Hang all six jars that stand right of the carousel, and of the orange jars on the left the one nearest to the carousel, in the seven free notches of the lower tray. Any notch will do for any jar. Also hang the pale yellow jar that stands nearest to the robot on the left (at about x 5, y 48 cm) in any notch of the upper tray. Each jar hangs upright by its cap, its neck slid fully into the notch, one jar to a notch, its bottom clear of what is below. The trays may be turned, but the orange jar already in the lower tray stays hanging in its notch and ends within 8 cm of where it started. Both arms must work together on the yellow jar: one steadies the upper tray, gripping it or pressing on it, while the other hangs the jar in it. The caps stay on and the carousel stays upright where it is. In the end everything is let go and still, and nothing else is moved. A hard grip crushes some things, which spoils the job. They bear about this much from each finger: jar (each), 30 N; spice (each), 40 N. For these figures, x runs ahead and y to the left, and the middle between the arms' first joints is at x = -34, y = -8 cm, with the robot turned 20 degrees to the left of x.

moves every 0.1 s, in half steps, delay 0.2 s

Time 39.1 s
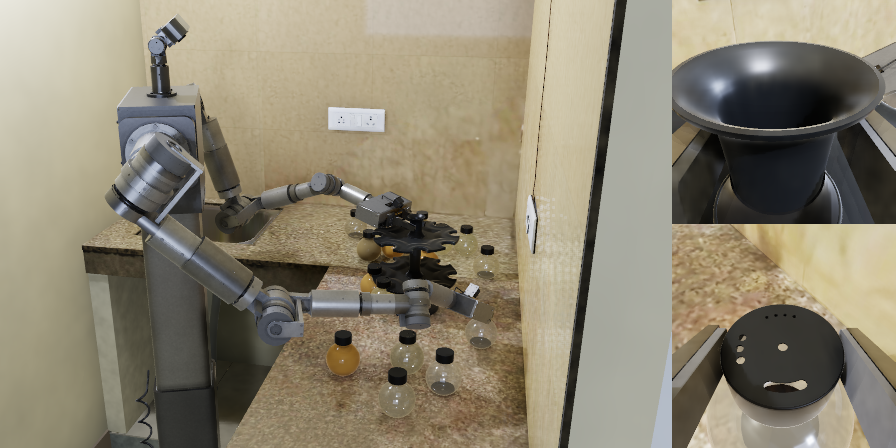C521 R594714662564551558567500426041e468678597 L557675714573516434433501426038e428687789

hold
hold
R500488500
R500476500
R502470500
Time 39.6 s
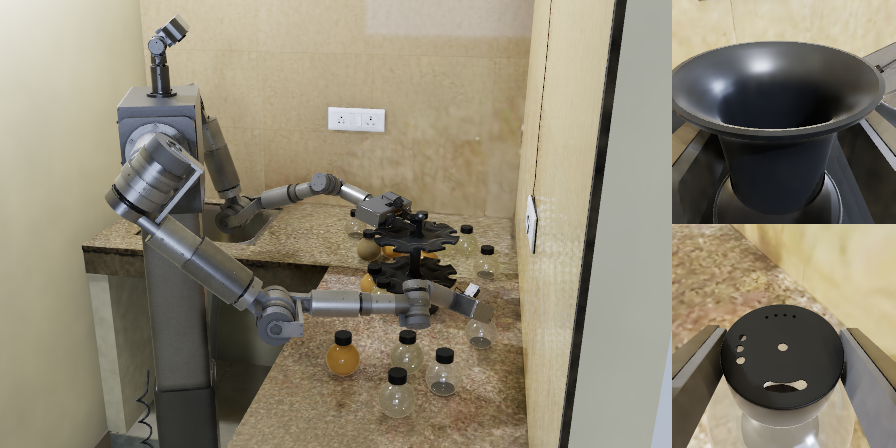C521 R593714662564551558567500426041e468678597 L557675714573516434433501426038e428687789

R502470500
R500480500
R500480500
R500476500
R502470498
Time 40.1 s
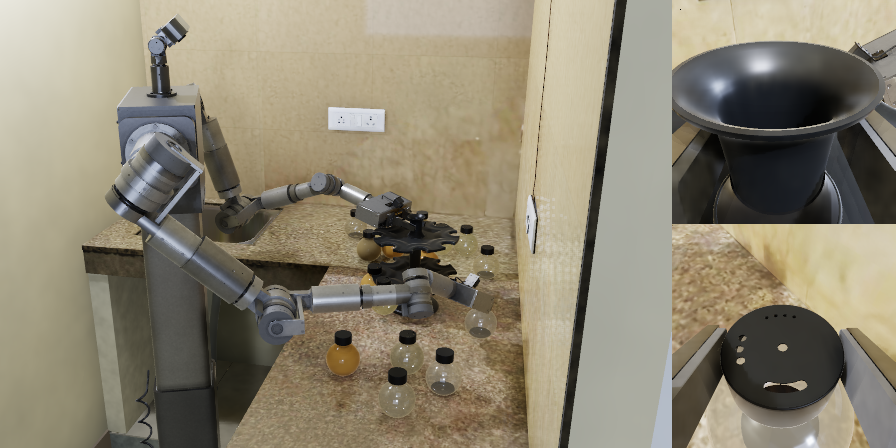C521 R593707663564551558568500426041e468677597 L557675714573516434433501426038e428687789

R502470498
R502480500
R500482500
R500476498
R502470500
